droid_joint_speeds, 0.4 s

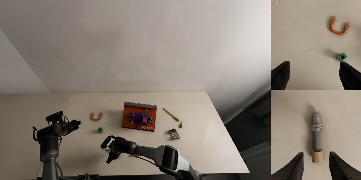R joints 72 124 -96 0 56 14, 168 142 66, 8 17 -98, 83 -56 -3, 37. L joints 25 64 -60 -6 61 0, 251 397 260, 49 13 -86, 42 -90 10, 71. Camera -52 34 926, 67 -2 -74, -1 -100 2

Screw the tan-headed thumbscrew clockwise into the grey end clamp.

[-0.01, 0.01, 0.04, 0.02, -0.05, -0.01, 0.64, 0.04, -0.04, 0.00, 0.06, 0.01, 0.03, 0.30]
